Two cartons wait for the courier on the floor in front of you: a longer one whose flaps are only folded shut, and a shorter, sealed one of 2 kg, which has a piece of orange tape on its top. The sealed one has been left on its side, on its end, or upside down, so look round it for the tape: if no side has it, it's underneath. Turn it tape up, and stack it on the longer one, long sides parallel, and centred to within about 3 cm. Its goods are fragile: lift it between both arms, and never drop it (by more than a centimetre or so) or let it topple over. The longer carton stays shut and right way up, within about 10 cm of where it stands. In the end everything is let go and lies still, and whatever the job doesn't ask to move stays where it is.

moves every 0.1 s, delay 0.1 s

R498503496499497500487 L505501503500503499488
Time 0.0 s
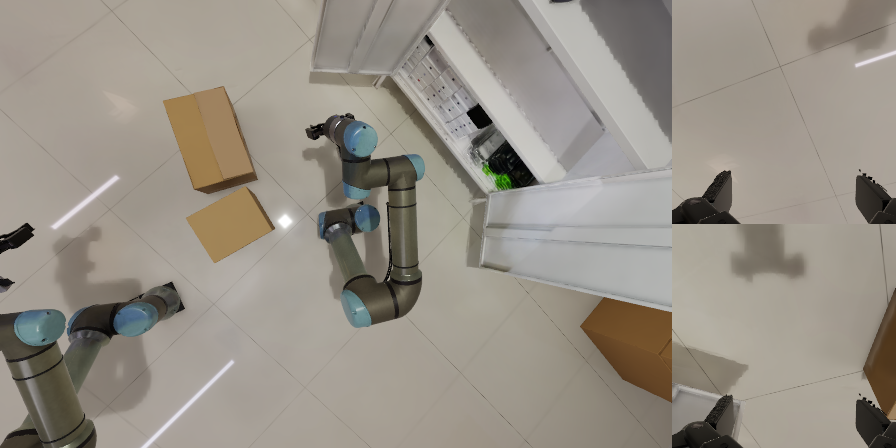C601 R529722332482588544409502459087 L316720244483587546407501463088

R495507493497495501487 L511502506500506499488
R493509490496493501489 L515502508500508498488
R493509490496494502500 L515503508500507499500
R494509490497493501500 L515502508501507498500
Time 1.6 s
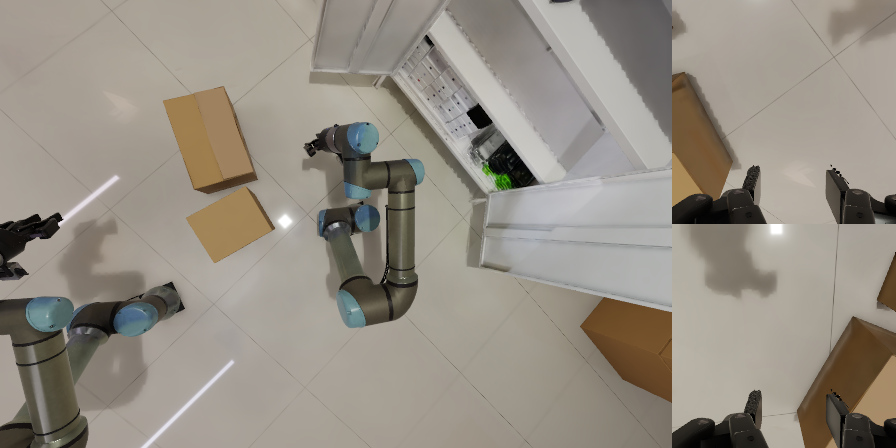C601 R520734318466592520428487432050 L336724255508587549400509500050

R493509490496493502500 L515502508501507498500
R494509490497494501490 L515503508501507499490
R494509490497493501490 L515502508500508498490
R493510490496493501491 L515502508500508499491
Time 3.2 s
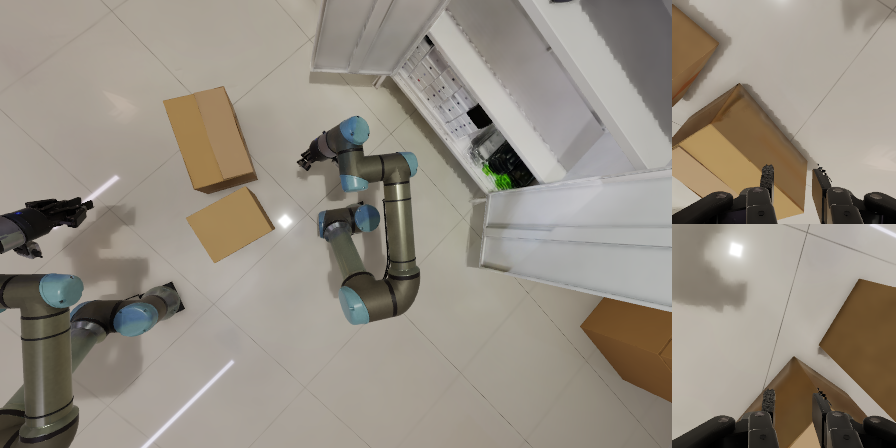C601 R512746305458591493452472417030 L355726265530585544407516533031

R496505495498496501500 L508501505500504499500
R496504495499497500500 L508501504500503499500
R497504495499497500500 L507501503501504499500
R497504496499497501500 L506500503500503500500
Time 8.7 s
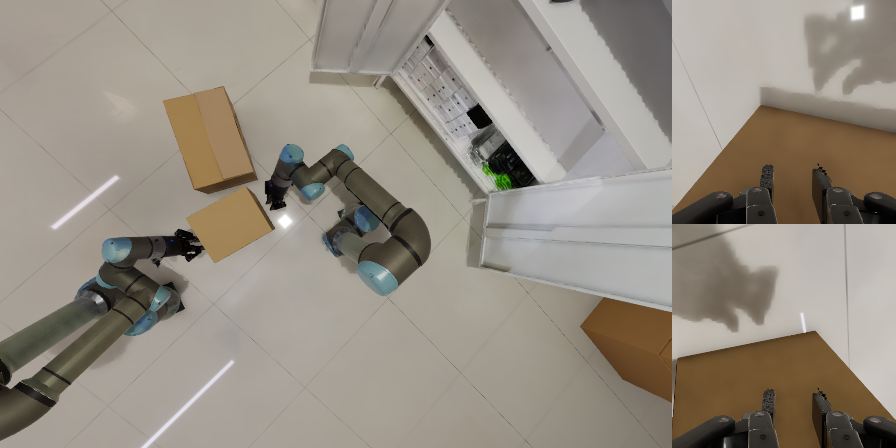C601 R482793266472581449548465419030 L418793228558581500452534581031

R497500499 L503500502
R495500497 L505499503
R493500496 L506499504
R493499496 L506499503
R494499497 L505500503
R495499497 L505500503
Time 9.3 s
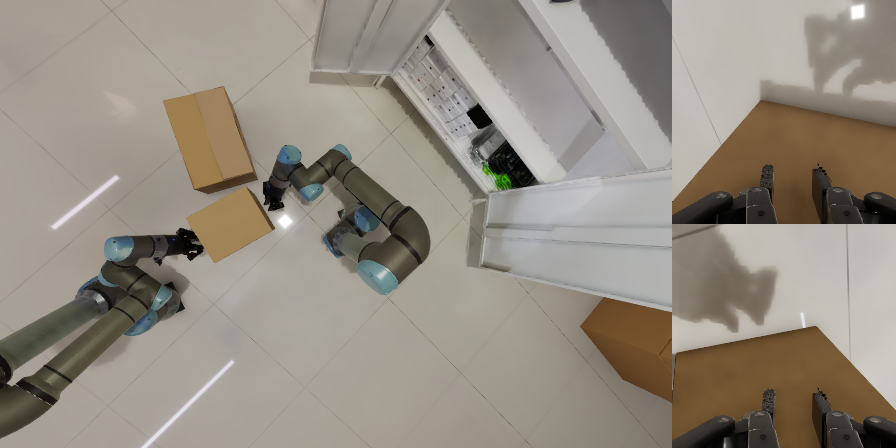C601 R480793265472581449548465419030 L420793229558581500452534581031

R495500497 L504500503
R495500497 L504499503
R497499498 L503499502
R497499499 L503500502
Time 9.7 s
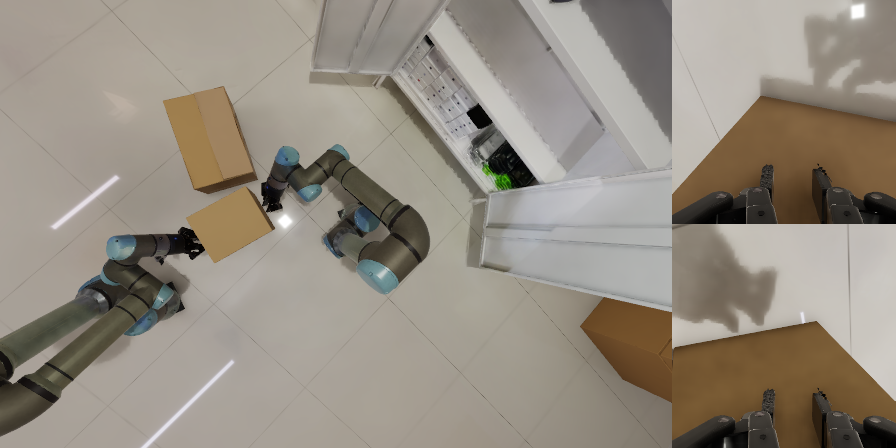C601 R479793264472581449548465419030 L421793230558581500452534581031

R497499498 L503500501
R497500498 L503500502
R497500498 L503500502
R498500499 L502500502
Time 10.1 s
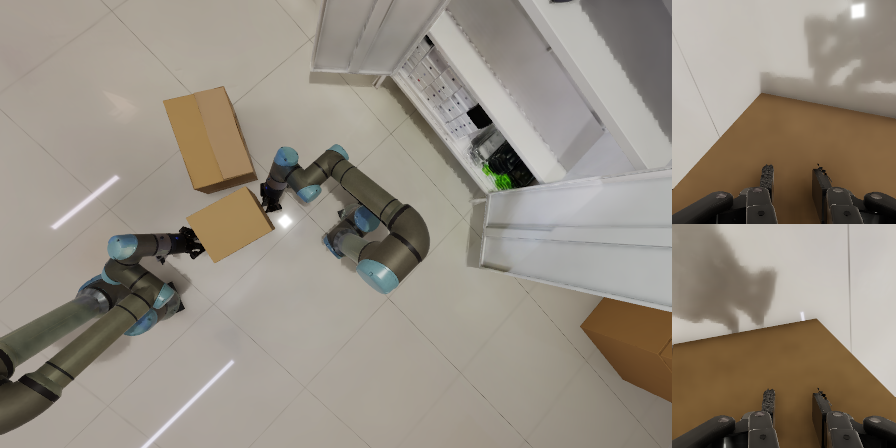C601 R478793263472581449548465419030 L422793230558581500452534581031

R497500498 L502500502
R497499499 L502500502
R497499498 L503500502
R497499498 L503499502
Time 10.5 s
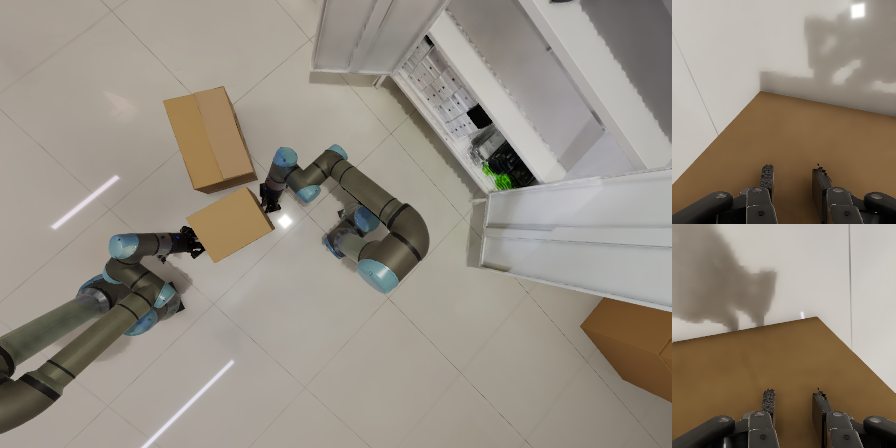C601 R477793263472581449548465419030 L423793231558582500452534581031

R498500498 L502499501
R498500498 L502500501
R497500499 L503500502
R497500498 L503500502
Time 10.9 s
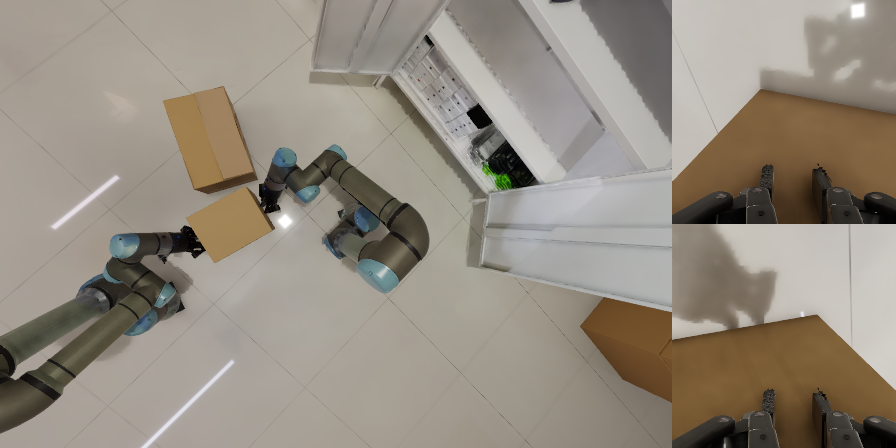C601 R476793262472581449548465419030 L423793231558582500452534581031

R497500499 L503499502
R498499499 L502499501
R498499499 L502499501
R498499499
R498499499
R498499499
R499499499
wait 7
R498493499 L502493501
R497487498 L502487502
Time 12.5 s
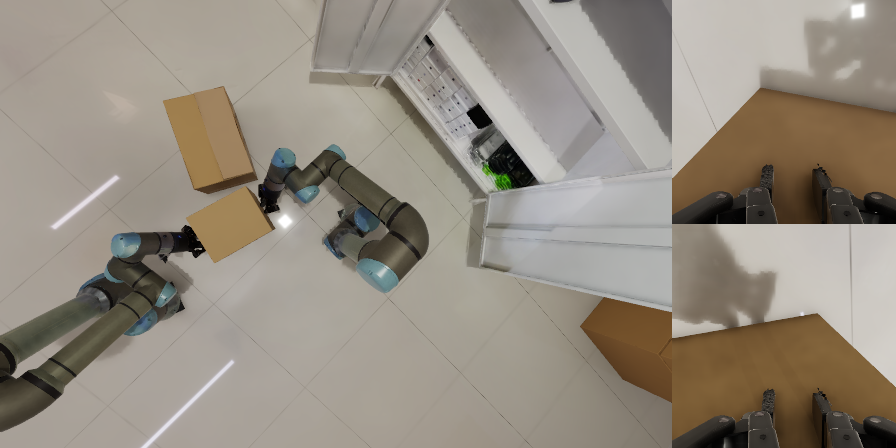C601 R476793262473581449547465419030 L424793231558582500452534581031

R497487499 L502487502
R497492499 L503490503
R498497499 L503495502
R498497499 L503496502
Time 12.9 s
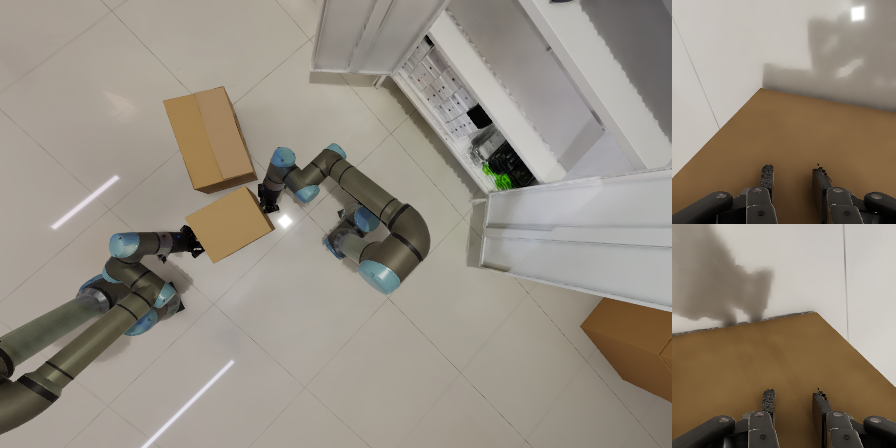C601 R476790262473582449547465419030 L424791231557582499452534580031

R498497499 L503496502
R498498499 L503496502
R497498499 L503496502
R497498499 L503496502
R498498499 L502496502
R498497499 L502496502
R498498499 L502496502
R498498499 L503496502
R497498499 L503496502
R498498499 L503496502
R497493499 L503492502
R497489499 L503487502
R497489499 L503488502
R498494498 L503492502
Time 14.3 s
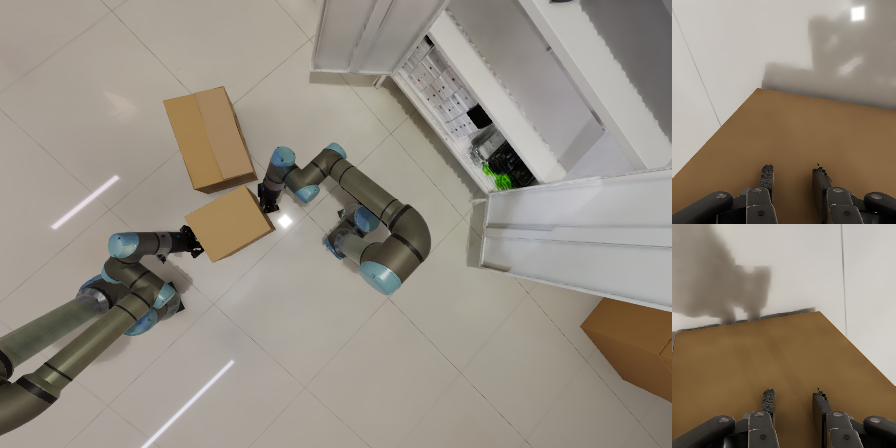C601 R476788262473582449547465419030 L424788231557582499452534580031

R498497498 L503496501
R497498499 L503496501
R497498499 L502496502
R497498499 L502496502
R498497499 L502496502
R498497499 L503496501
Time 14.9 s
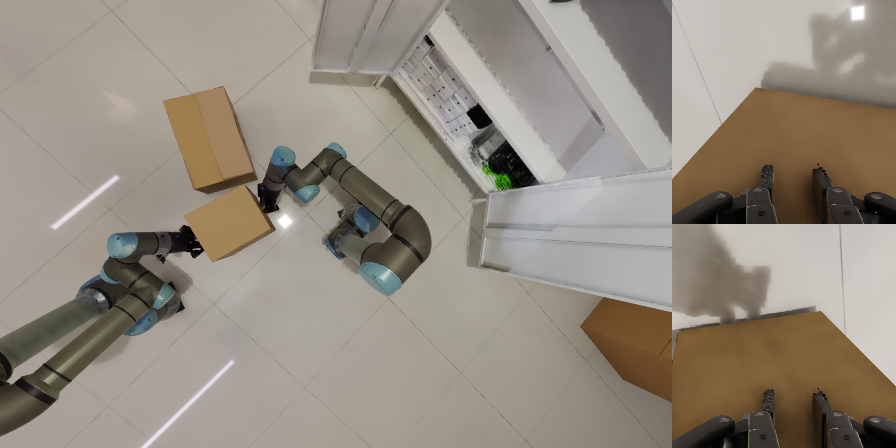C601 R476788262473582449547465419030 L424788231557582499452534580031

R498497499 L503496502
R497498499 L503496502
R497498499 L502496502
R497498499 L502496502
R498498499 L502496502
R498498499 L503496502
R498498499 L503496501
R497498498 L503496502
R497498498 L503496502
R497498498 L503496502
R498498499 L503496502
R498498499 L503496502
R498498499 L503496502
R497498499 L503496502
R497498499 L503496502
R498498499 L503496502
R498497499 L503496502
R497497499 L503496502
R497497499 L502496502
R497498499 L502496502
R498498498 L502496502
R498498498 L503496502
R498498498 L503496502
R497498499 L503496502
R497498499 L503496502
R497501499502500502500 L502499502504501500500
R497504499505500504500 L502502502506501502500
R498506498506500505500 L502504502507501502500
R498505498505500504500 L503502503506500502500
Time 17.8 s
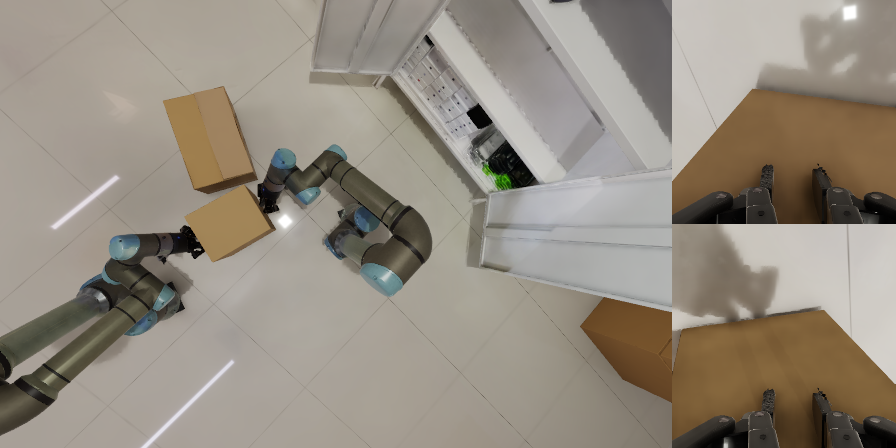C601 R476790262470583453548471417030 L424790231555584503451529582031

R499503499502500502500 L501501502504500500500
R501502500 L500500500
R502501501 L498500499
R502501501
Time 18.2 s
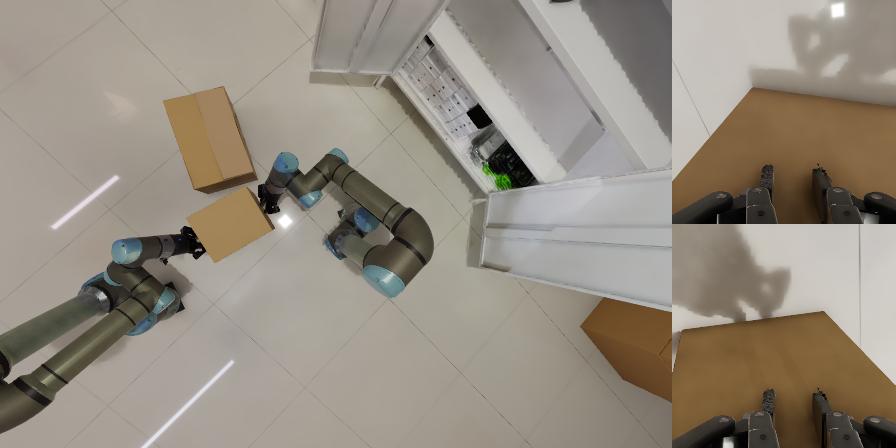C601 R476791262469584455549473417030 L423791231554584506451526583031

R501502501 L499502500
R501503500 L499503500
R501504500 L499504500
R501504500 L499503500
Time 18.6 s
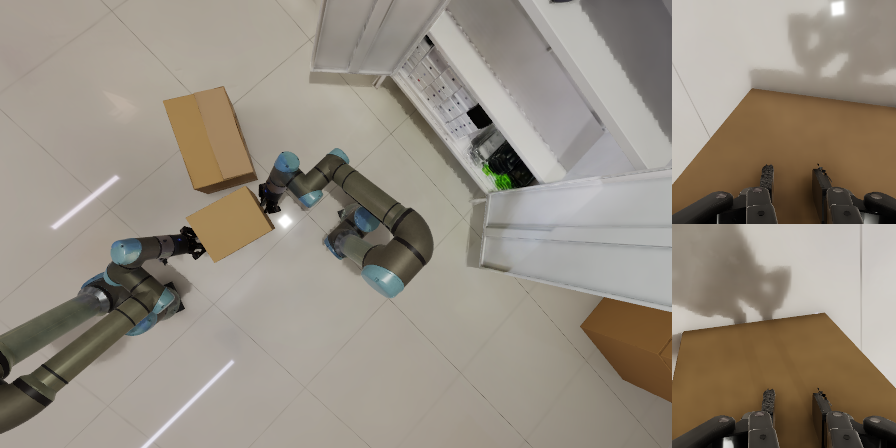C601 R476791263469584455549473417030 L423792231555584506451526583031

R500504501 L499503500
R500503501 L499503500
R501503501 L499503500
R501503500501500501500 L499503500
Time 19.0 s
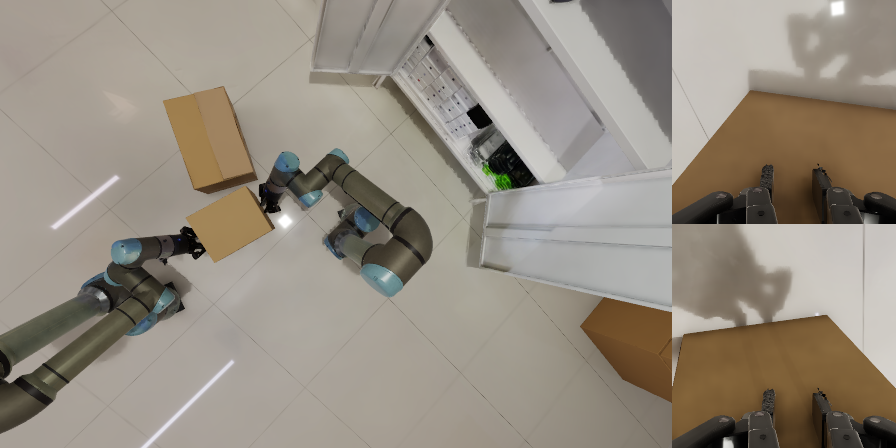C601 R476792263469583455549473417030 L423793231555584506451526583031

R501503501 L499503500
R500503501 L499504500
R501503501 L499504500
R501504500 L499503500
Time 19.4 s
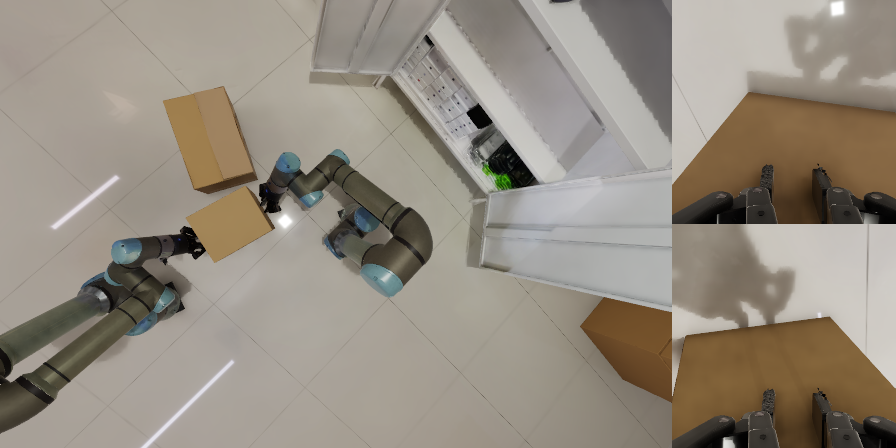C601 R476793263468584455549474417030 L422794231555584506451526583031

R501503500 L499503500
R500503501 L499503500
R501502501 L499503500
R501502500
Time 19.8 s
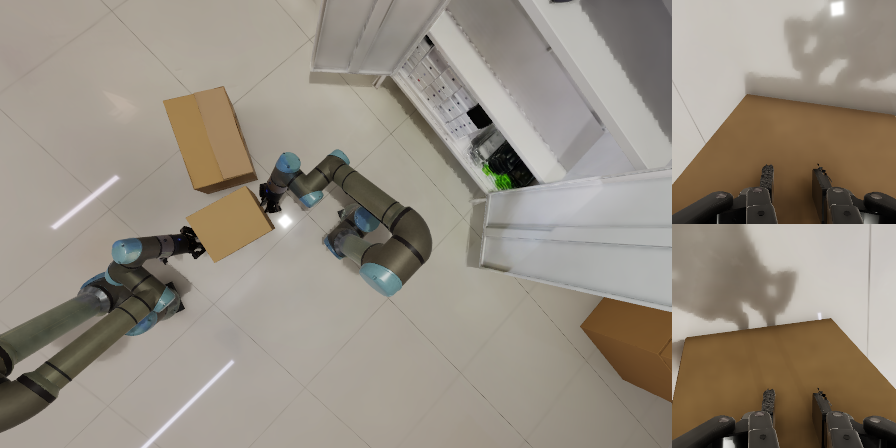C601 R476794264468584455549474417030 L422795231555584506451526583031

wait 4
R498500499 L502500501
R496500498 L503500502
R495500498 L504499503
R495499499 L504499503
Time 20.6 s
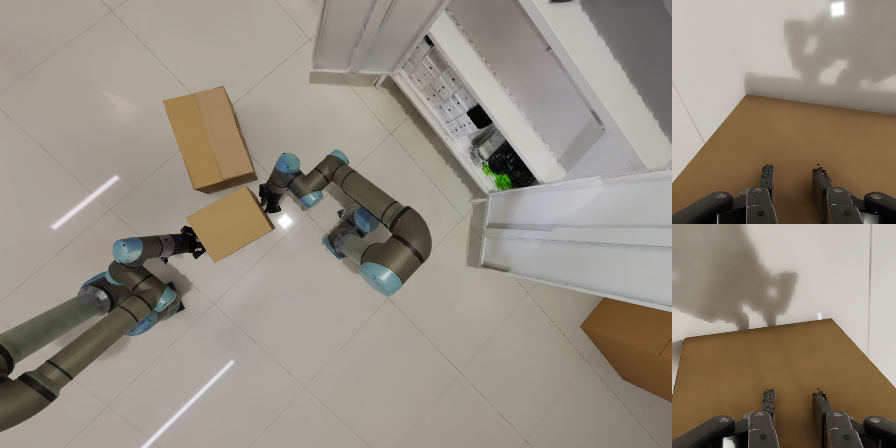C601 R476795263468584455549474417030 L423795232555584506451526583031

R496499499 L503499502
R496498499 L504498502
R496496499 L504496502
R496491499 L504491502
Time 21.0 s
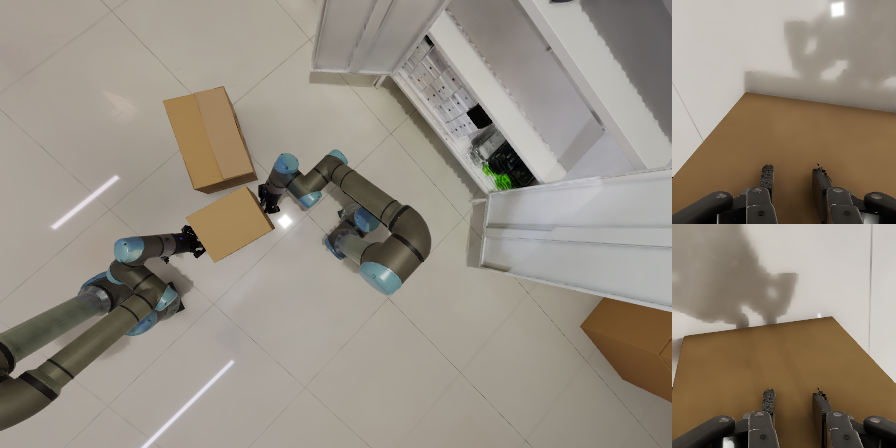C601 R475795263469584455549474417030 L423795232554584505451526583031

R496487499 L503486502
R496488499 L503487503
R497493499 L503491503
R497497499 L504495503
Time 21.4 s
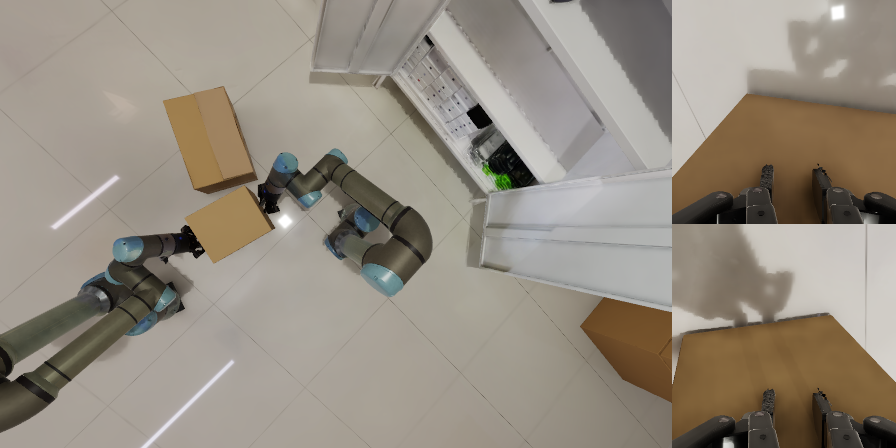C601 R475792263469584456549474417030 L423793232554584505451526583031

R497497499 L504495502
R497497499 L504495502
R497497499 L503494502
R497497499 L503494502
R497497499 L503495502
R497497499 L503495502
R497497499 L503495503
R497497499 L503495503
R497497499 L504495502
R497497499 L504495502
R497497499 L504495502
R497497499 L503495502
R497497499 L503495502
R497495499 L503493502
R497493499 L503491503
R497489499 L503487503
R496487500 L503485503
R496484500 L503482503
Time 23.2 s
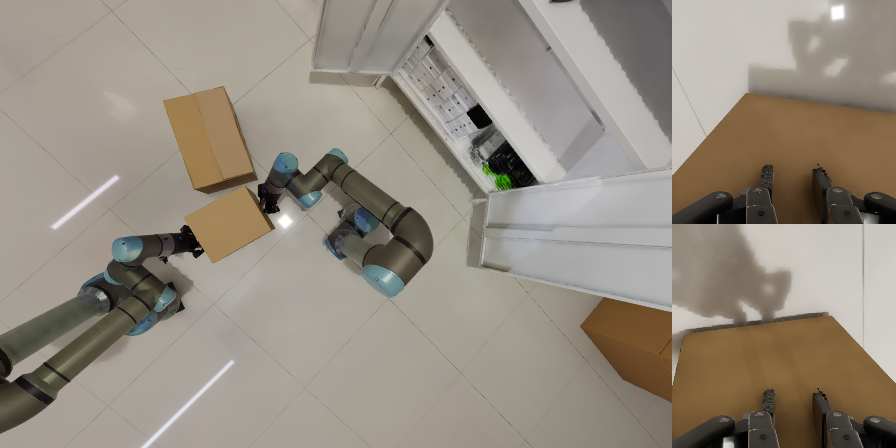C601 R475790263469584456548474417030 L423791232553584505451526583031

R496483500 L503481503
R497481500 L503479504
R497481500 L503478504
R497484500 L503482504
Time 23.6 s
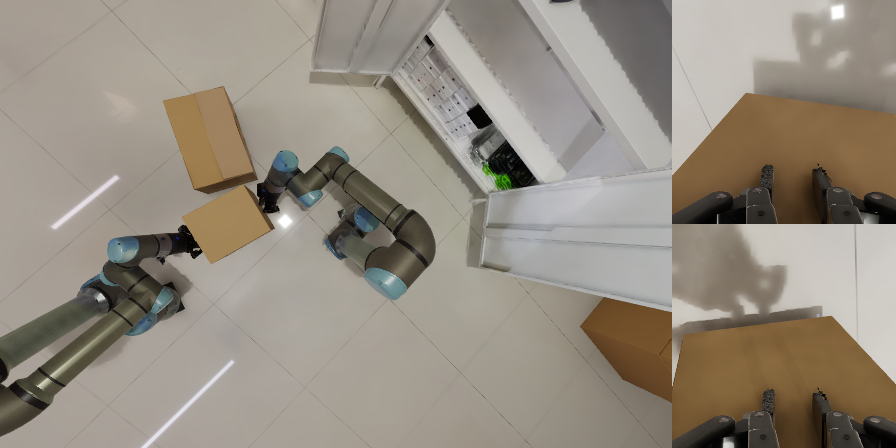C601 R475784263469584456549474417030 L423785233554584505451526583031

R497485500500501501500 L502482503502501499500
R497483500 L502481504
R497485500 L502482504
R497485500500501501500 L502483504501501499500
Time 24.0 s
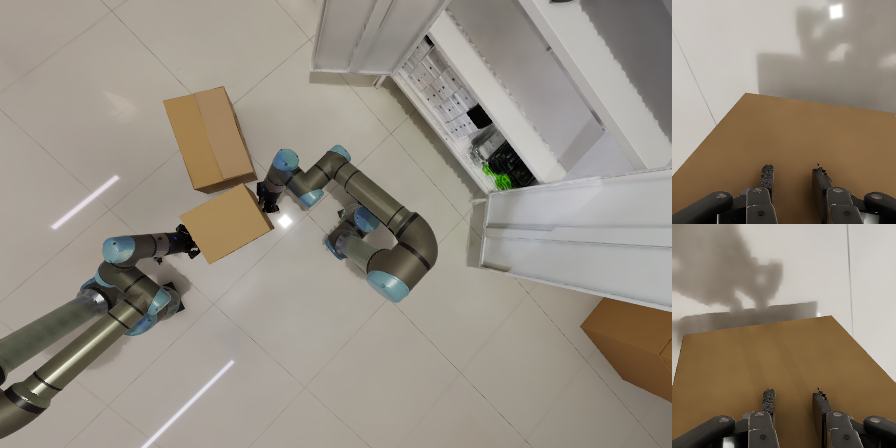C601 R475780263469584456548474416030 L423781234553584505451526583031

R497484500 L502482504
R497484500 L503482504
R497484500499501502500 L503482504501501498500
R497483500 L502481504501502498500
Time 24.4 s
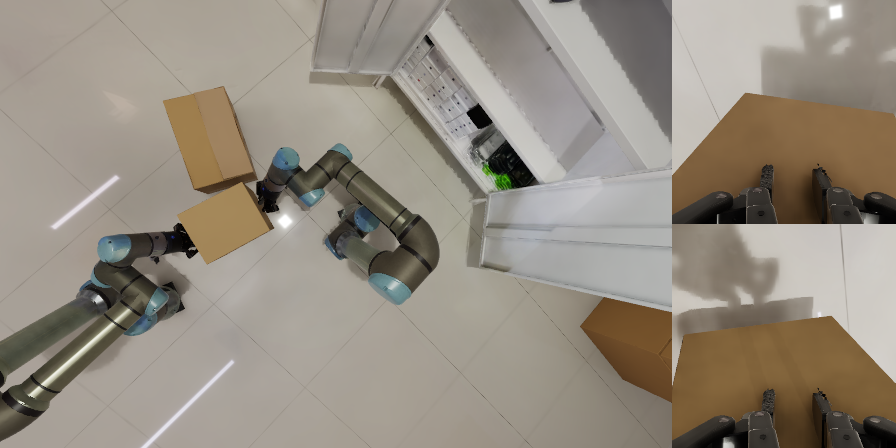C601 R475776263469584456547474416030 L422777234553585504452526584031

R497483500 L502482504
R497484500500501501500 L502482504
R497484500500502501500 L502482505501501499500
R497484500 L502482505
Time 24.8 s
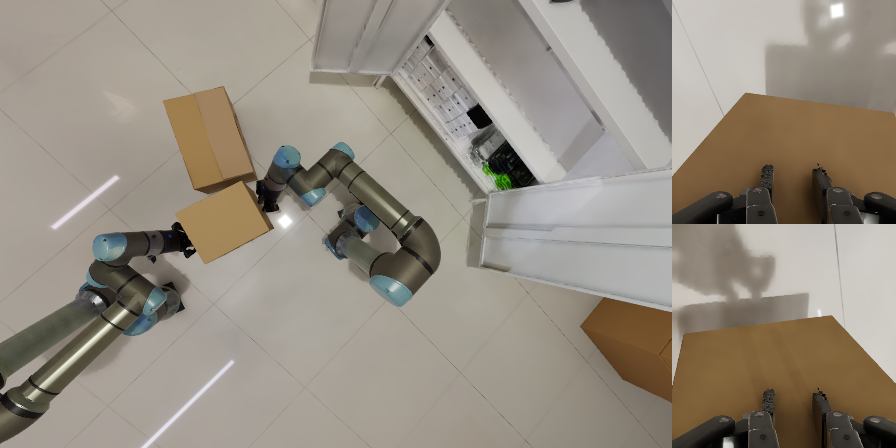C601 R475771264468584457545474415030 L422772235554584504453526585031

R497485499 L502483504501502499500
R497483500500501501500 L502481504
R497484500 L501482505
R497484500500502501500 L502482505501502499500
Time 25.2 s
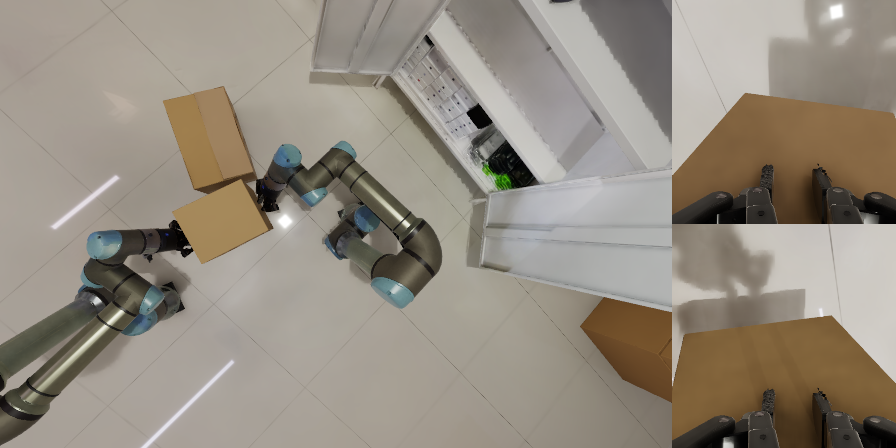C601 R475766264467584457544474414030 L422767236554584503455526585031

R497484501 L502482505
R497485501 L502483505
R497485501500501502500 L502483505501501498500
R497484501 L501482506501502498500
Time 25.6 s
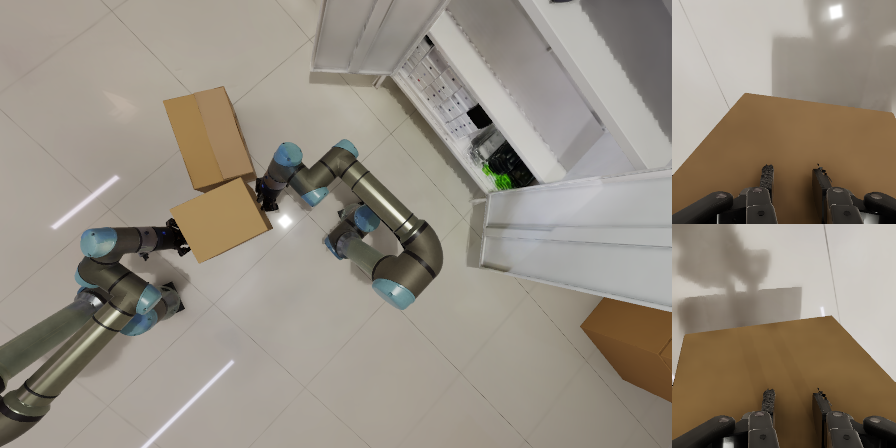C601 R475763264467584458543474414030 L421763238554584502456526586031

R497484501500502502500 L502483505
R496484501 L501484505
R496483501499502501500 L502483505501502499500
R496484502 L501484506
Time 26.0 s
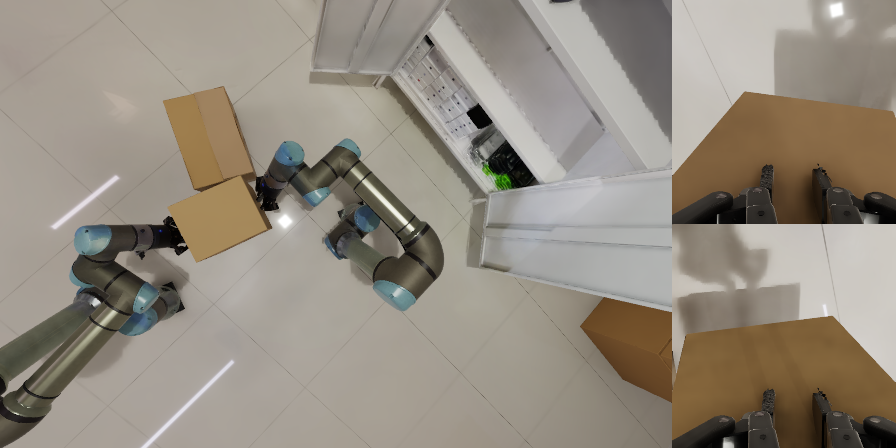C601 R475758265465584459541474413030 L421758239554584501458526587031

R497485502 L501484506
R496484502500501502500 L501483506500501499500
R496485502 L502483506
R496485502500502501500 L501484506500502499500
